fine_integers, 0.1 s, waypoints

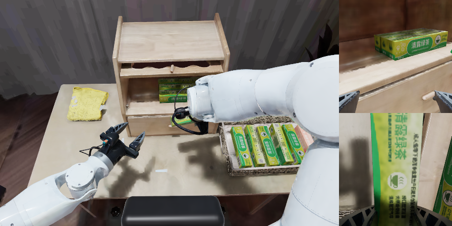R 466 -102 243, 40 0 -92, 90 20 39, 27. L 429 122 207, 83 -51 -20, -52 -85 0, 70. Camera 1 3 910, 58 -1 -81, -1 -100 0
46591,-10242,24315,17731,21704,3636,2658,42948,12225,20728,21193,-5977,17218,6994

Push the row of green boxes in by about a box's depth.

48052,-6905,24317,18901,20012,3722,1616,42929,12214,20709,21192,-5979,17210,6990
